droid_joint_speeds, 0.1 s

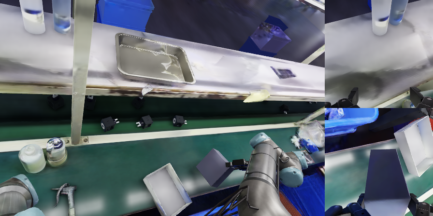R joints -132 -107 -90 -90 115 -51, 377 -668 206, 10 49 -87, -13 87 48, 72. L joints -45 -62 -84 -105 69 -137, 376 360 564, 47 -3 -88, -2 -100 3, 88. Camera -3 -12 949, 62 -26 -74, 6 -92 38

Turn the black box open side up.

[0.17, 0.13, -0.12, 0.14, -0.32, -1.35, 0.63, 0.00, 0.00, 0.00, 0.00, 0.00, 0.00, 0.00]
